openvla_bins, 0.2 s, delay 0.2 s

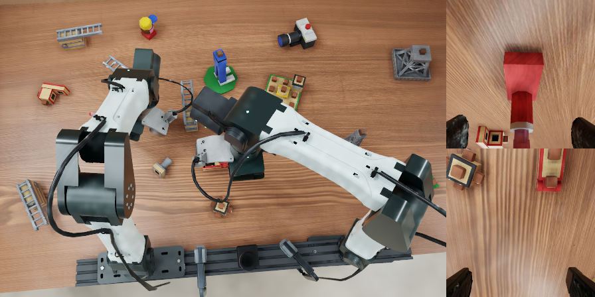R 43 25 750, 1 30 95, -9 -95 30, 68. L -248 -71 884, -46 20 86, -17 94 -31, 64. Camera 883, -1 -31 -95

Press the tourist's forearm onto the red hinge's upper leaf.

128 128 128 128 128 128 183 128 128 128 128 127 128 171
